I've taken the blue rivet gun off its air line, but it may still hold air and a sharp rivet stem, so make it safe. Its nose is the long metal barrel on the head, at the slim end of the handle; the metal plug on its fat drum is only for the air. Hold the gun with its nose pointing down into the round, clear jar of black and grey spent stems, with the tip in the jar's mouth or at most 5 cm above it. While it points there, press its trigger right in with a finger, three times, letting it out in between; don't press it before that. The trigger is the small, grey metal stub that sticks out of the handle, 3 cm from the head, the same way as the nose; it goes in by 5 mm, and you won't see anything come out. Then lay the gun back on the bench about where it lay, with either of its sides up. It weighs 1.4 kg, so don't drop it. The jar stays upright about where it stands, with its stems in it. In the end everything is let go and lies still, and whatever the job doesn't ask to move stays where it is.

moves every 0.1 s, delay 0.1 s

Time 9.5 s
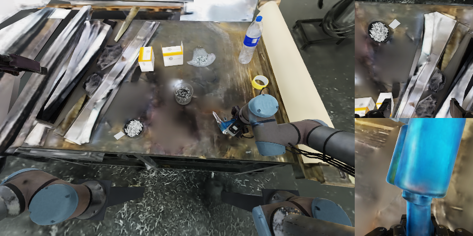C564 R573677322507597524526522406036 L383588330504589546400502505088

hold
R499498500498501501490 L506502501500500498500
R498494501496503502490 L511504503500500496500
R496492501494505503490 L516506504500500494500
R496489502493506504490 L520508505499500493500
R494489502493507504490 L522509506499500493500
R493489503493507504490 L523510506499500492500
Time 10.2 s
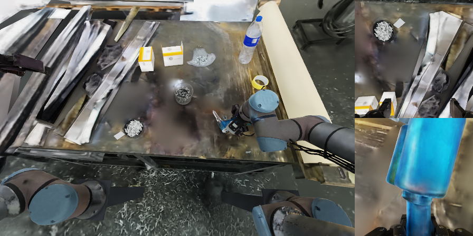C564 R572676323506598520522518404036 L387589331507589546400506504088

R493489503492507504490 L523510506499500492500
R492489503492507504490 L523510506499500492500
R492490503492507504490 L523510506499500492500
R492490503492507504490 L524510506499500492500
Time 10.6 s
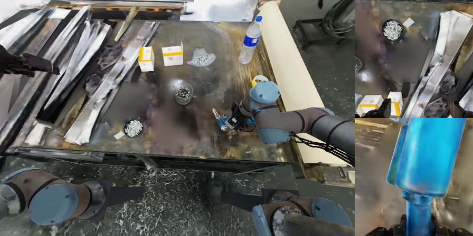C564 R570673324503599514516513402036 L392591332513588545401512504088

R491491503492507504490 L524510506499500492500
R491491504492507504490 L524510506499500492500
R491491504492507504490 L524509506499500492500
R491491504492507504490 L523509506499500492500
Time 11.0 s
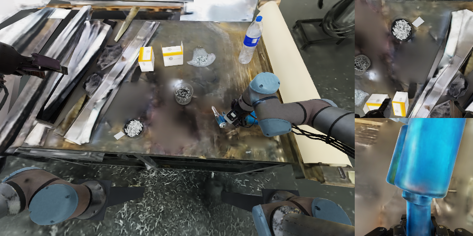C564 R568670325501600508510508401036 L397594334519587545402519504088

R491492504491507505490 L523509506499500492500
R491492504491507505490 L523509506500500492500
R490492504491507505490 L523510506500500492500
R490492504492507504490 L524510506500500492500
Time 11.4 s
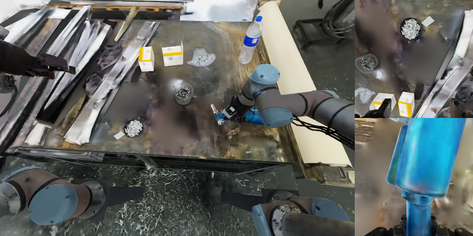C564 R566668326497600501505501400036 L403596335525586544403526504088

R490492504492507504490 L524510506499500492500
R490492504492507504490 L524510506499500492500
R490492504492507504490 L523510506499500492500
R490492504491507504490 L523510506499500492500
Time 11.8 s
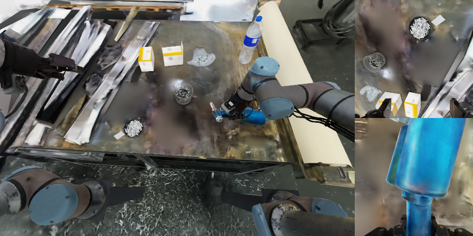C564 R563666327494600495499495400036 L409598336530585544405532504088

R490492504491507504490 L523510506499500492500
R490492505491507504490 L523509506499500492500
R490492505492507505490 L523509506499500492500
R490493505492507505490 L524509506499499492500
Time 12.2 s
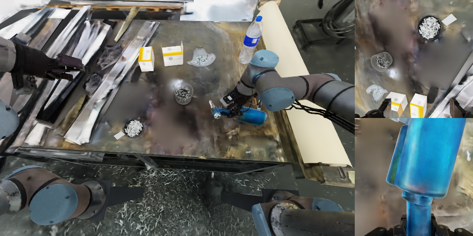C564 R561664328490599489494488401036 L414600338536583543408538503088

R490493504492507505490 L524510506499499492500
R489493504492507504490 L523510505499500492500
R489493504491507504490 L523510505499500492500
R489492505491507504490 L523510505499500492500
